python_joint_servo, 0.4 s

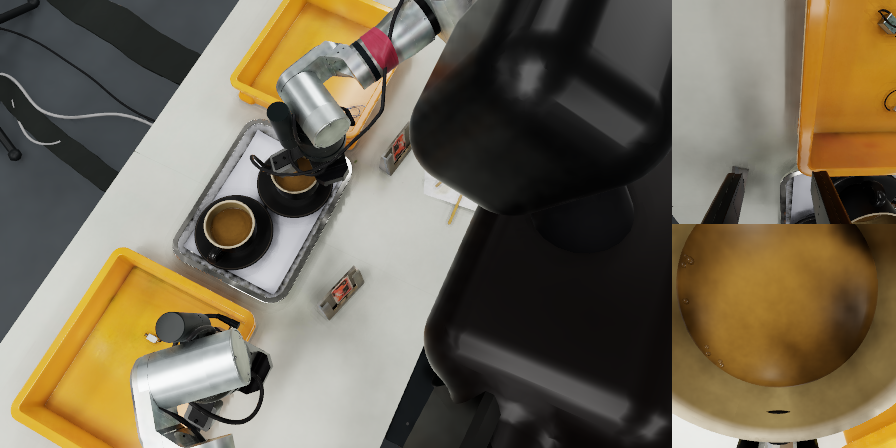R joints -71 -46 68 -86 -65 78 -73, 341 -165 68, -8 -8 -99, 67 -74 0, 17. L joints -38 62 -28 -115 63 86 -47, 299 231 134, 0 -14 -99, 100 -1 0, 48. Camera 143 203 959, 14 -28 -95, -89 -45 0
right.servo_j([-1.245, -0.811, 1.185, -1.502, -1.142, 1.368, -1.278])
right.gripper.move(0.017)
left.servo_j([-0.665, 1.086, -0.490, -2.003, 1.103, 1.496, -0.815])
left.gripper.move(0.048)

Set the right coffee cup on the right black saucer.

right.servo_j([-1.237, -0.784, 1.196, -1.448, -1.126, 1.338, -1.301])
right.gripper.move(0.000)
